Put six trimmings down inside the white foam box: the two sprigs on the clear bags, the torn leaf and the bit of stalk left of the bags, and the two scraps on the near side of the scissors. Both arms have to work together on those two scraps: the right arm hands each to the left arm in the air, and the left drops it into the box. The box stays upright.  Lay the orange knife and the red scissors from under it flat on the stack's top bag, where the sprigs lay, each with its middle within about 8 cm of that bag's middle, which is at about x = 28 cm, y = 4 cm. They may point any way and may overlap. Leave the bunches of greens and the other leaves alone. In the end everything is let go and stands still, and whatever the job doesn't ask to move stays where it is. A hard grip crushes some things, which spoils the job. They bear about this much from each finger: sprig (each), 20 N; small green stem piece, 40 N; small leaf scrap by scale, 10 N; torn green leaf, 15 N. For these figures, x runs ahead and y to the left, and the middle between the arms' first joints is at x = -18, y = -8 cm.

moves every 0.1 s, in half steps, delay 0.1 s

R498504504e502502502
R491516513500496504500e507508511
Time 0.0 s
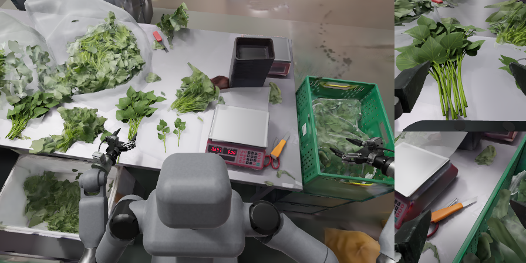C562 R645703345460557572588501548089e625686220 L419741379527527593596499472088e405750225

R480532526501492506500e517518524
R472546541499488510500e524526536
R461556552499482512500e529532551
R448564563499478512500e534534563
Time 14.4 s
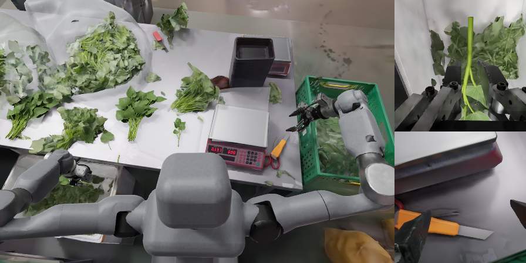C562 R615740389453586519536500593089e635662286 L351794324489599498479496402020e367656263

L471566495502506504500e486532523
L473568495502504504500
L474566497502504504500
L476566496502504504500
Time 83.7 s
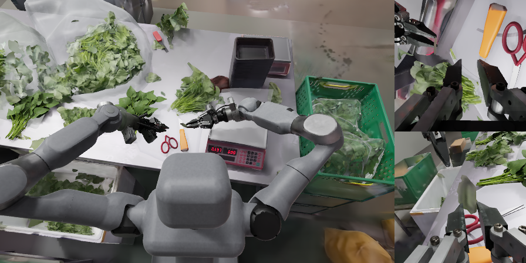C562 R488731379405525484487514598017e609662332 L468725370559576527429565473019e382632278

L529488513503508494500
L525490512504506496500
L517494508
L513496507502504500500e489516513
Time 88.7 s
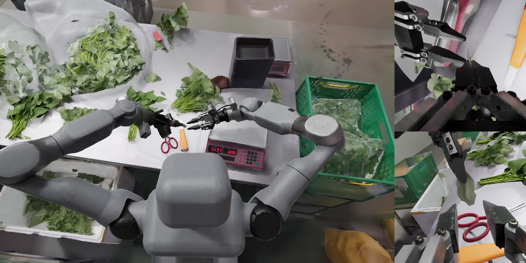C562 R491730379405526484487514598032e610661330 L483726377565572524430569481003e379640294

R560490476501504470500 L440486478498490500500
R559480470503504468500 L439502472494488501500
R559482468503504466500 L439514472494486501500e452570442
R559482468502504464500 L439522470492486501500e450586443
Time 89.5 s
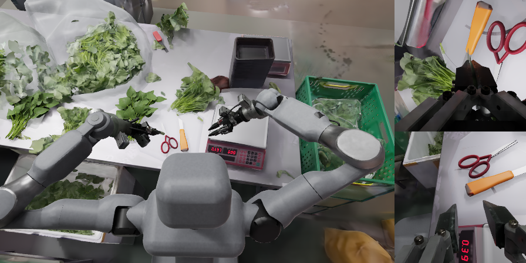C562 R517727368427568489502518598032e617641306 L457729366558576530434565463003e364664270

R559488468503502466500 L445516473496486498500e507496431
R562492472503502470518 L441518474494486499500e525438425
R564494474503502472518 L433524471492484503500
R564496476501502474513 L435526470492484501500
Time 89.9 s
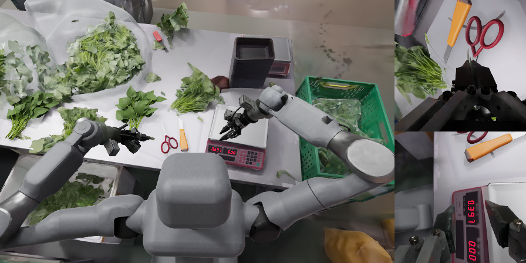C562 R530725362445583491508515599041e616633295 L445732361555577533438564455003e365664256

R564498476502502478505 L437526470492484501500
R566502477502502480500 L435526470492484503500
R566502479502502482500e478464456 L437524470492486503500
R564502482502500484500e472462457 L439524470492484501500e522488460
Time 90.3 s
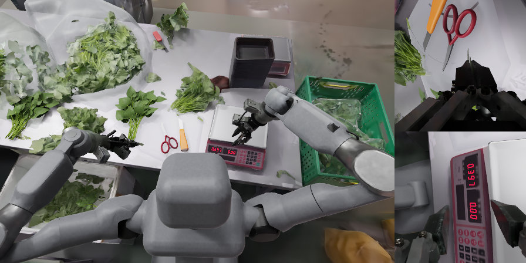C562 R544725357460591493511513599050e615629286 L432736355550579534442560445003e372654245

R570504481502500482500 L437522472492484501500e520494462
R569506483502500484500 L437522472492484501500
R567506483503500488500 L433522473492484501500
R567508485503500490500 L435522472492484501500
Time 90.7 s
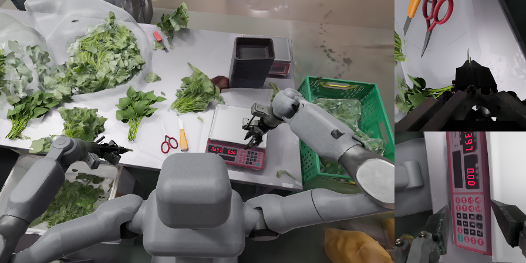C562 R558726354471596494512509599050e613625279 L420741349546582535448557436003e376651238

R565508486503500490500e490488465 L435522474494484503500
R565508486501500490500e489486467 L435524472494484501500e514502475
R571510485501500490500 L435524470492484501500e510506477
R567514485503500492500 L433522473492484501500
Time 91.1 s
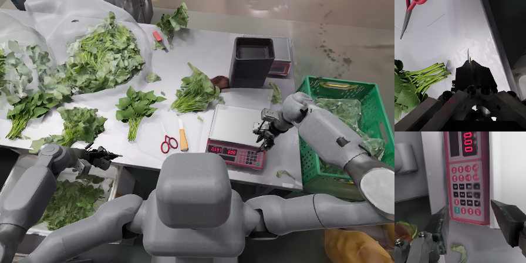C562 R572728351479598496512507599050e612624272 L407745344541584536455553428003e380649233

R565514484503502492500 L435520472494484501500
R562518482501500492500e495496472 L435524470492484503500
R562522482501500492500e494494477 L435524470492484503500
R562528480503500490500 L435528470492486503500e501508490
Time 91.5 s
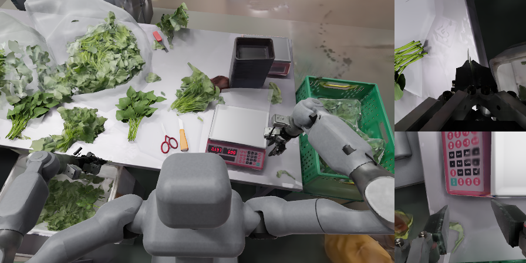C562 R585732348485599497512505599050e613625266 L394749338536586536463549421003e383648230

R558530476503500492500 L435532472492486503500e497512492
R552534475501500494500 L439534476492486503500
R552538475501500494500 L441536474492488505500
R548542473501500494500 L443542474491490507500
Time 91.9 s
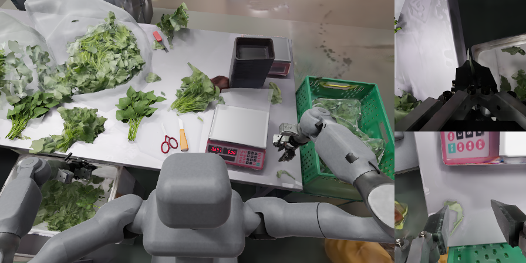C562 R598738344492600499511502599050e613625262 L382755333530589535469544416003e383649229

R544544474501500494500 L445544475491488507500
R540546474 L447548477491490507500
R535546472500500496500 L447550477491492509500
R528542475 L452554479491492509500
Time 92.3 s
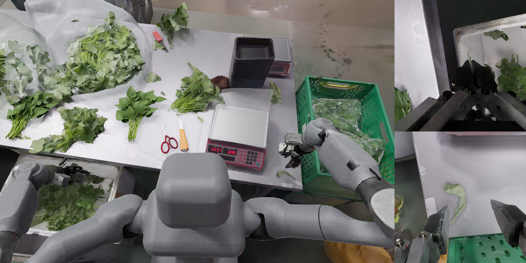C562 R608747339496600500511500599050e615627260 L370763328522592532473537411003e381650231

R520538478500500498500 L454556480489492509500
R517532484 L458560482489494511500
R511526485 L460560482489496511500
R507518489500500500500 L464564481489498511500
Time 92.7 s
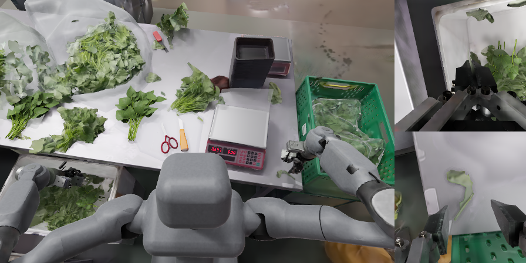C562 R612754335498600500511500599050e616628259 L361774325513596526474529408003e377653235

R505512493 L464566483489498513500
R502504498 L470566485489498513500
L471566487489498513500
L473568487489500513500
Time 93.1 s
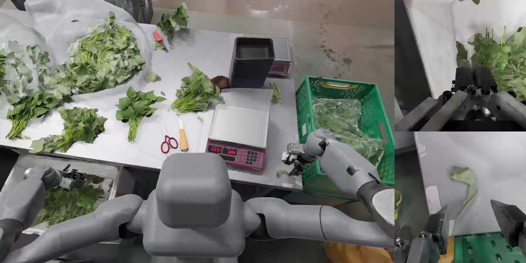C562 R613756334498600500511500599050e616629259 L353786323503598520473520406003e372657241

L472570485489500511500
L477570486489500511500
L475570486489500511500e477526549
L479572486491500509500e479526550
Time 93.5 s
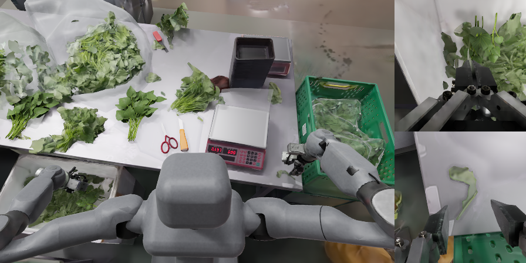C562 R613756334498600500511500599050e616629259 L348800321494599513471511405003e367663248

L477570488493500511500
L481570490493500509500
L485572487493498507500
L483572490495498507500
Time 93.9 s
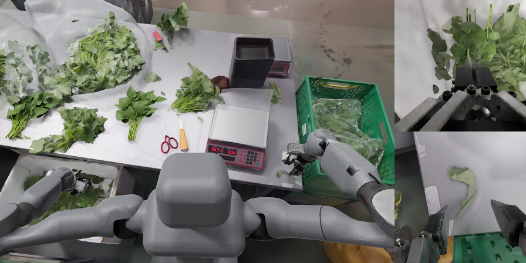C562 R613756334498600500511500599050e616629259 L344814321487599508471504404003e363670257

L485574489494500505500
L487574489494500503500
L487574489496500504500
L489574489
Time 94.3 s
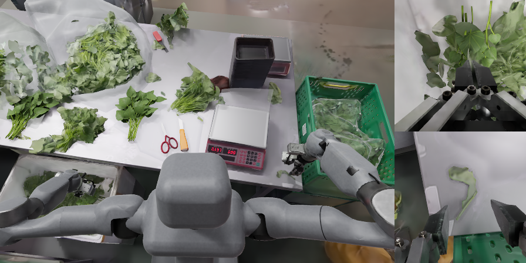C562 R613756334498600500511500599050e616629259 L342828320484599506471501404003e361680265

L493574489
L491574491
L491574491
L491570489
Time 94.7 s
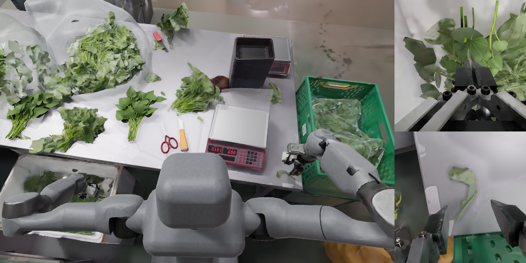C562 R613756334498600500511500599050e616629259 L341843320484598506471501404003e360691271

L491560489
L491540491
L493532493
L495532492
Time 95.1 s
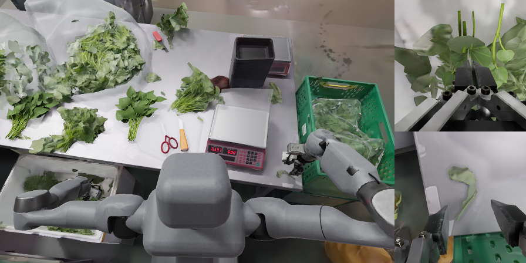C562 R613756334498600500511500599050e616629259 L340853320483598506471501404003e360699275

L499532490
L497522490
L495516492
L497516494e504518496
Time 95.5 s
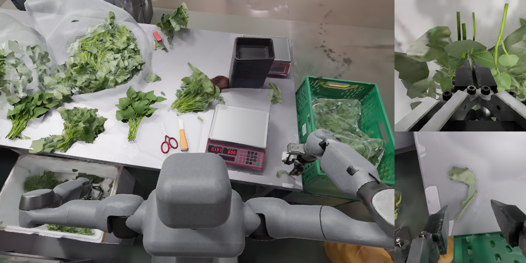C562 R613756334498600500511500599050e616629259 L340858320483598506471501404003e361703277

L501518494e504518496
L501516494
L500512496
L500510496
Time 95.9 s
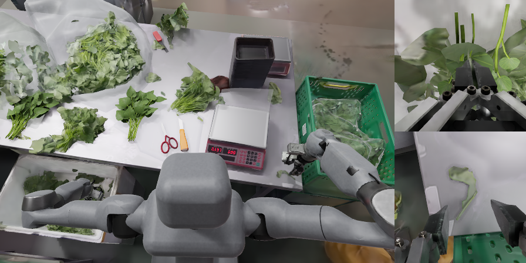C562 R613756334498600500511500599050e616629259 L339861320483598505472500404003e361705277

L500512498
L502510496
L502506496
L501504494
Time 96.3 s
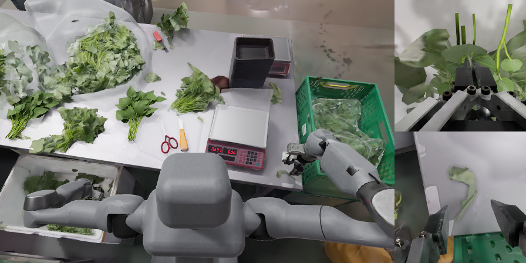C562 R613756334498600500511500599050e616629259 L339862320483598505472500404003e362707278

L502504496
L502502496
L502502496
L500502496
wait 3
R496518500 L500500498498500500516
R492536499 L500500500500500500516
R489550495500500498500 L502482502500500500512
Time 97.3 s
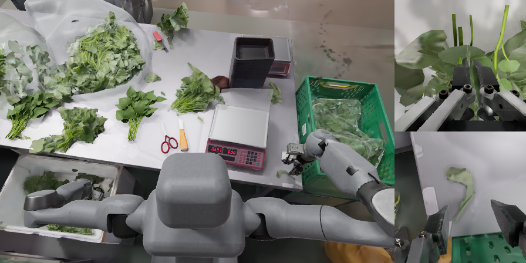C562 R613758335499600501511499599050e617629260 L339862319483598505471500404011e362706277

R489552493 L500464500
R489542491 L500442504
R493532495 L505428508
R498520498 L507446509
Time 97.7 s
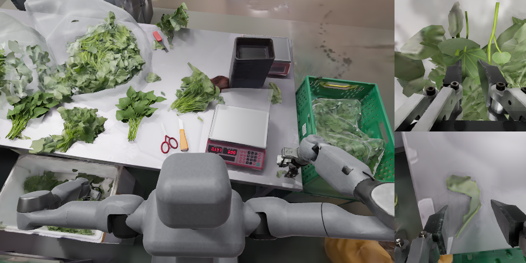C562 R611766335499600502511498599050e620633264 L339854318483598504471499404019e361700275

R498516498 L509446509
R500516500 L509434507
R500516498 L503430510
R500514498 L509442509
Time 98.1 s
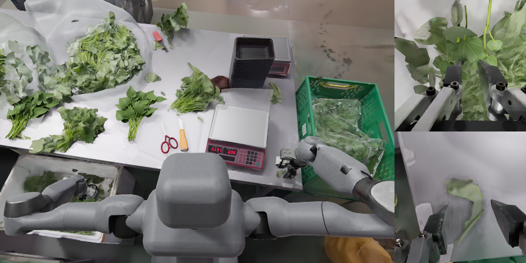C562 R611769335499600502511499599050e622634265 L339842318482598504471499404019e360690271

R502510498 L511452507
R502508498 L507458507
R502506500 L505466508
R502506500 L503474506
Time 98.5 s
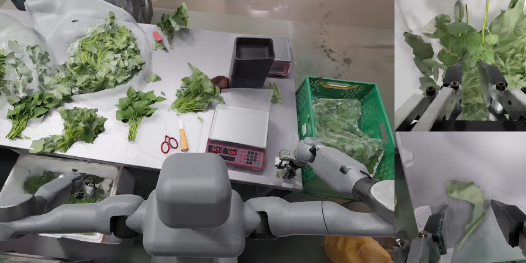C562 R611771334499600501511499599050e622635266 L340833318483598504471499404019e360683267

R502506500 L503480506
R502504500 L503482506
L503482506
R502504500 L503484506
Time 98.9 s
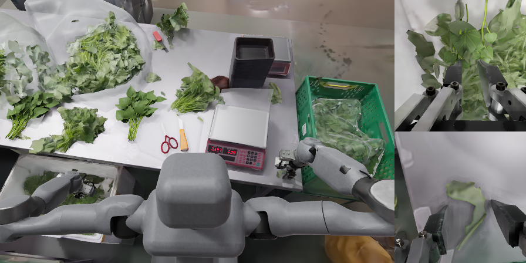C562 R611771334499600501511499599050e623635266 L341829319483598504471499404019e360680266

R502504500 L502484504
L502484504
L500486504
R500504500498500500495 L501490506
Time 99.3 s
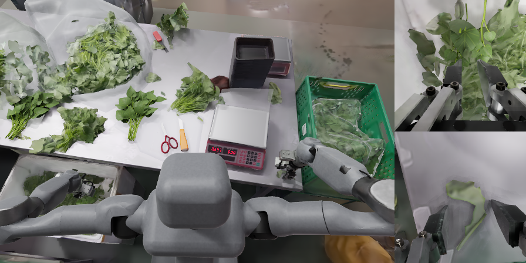C562 R611772334499600501511499599050e623636267 L341827318483598504471499404019e361678265

R500504498498500500495 L501494506
R500502498500500500493 L501496506
R500504496500500500493 L500496504
R499504494498500500493 L500496504
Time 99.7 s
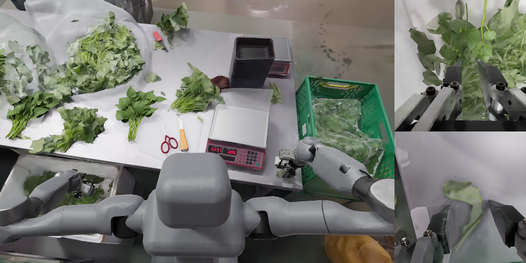C562 R611772335500600502511498599044e623636267 L341826319483598504471499404019e361678265

R499504492498500500493
R499504492498500500493
R499504490498500502493
R497502490498500502493
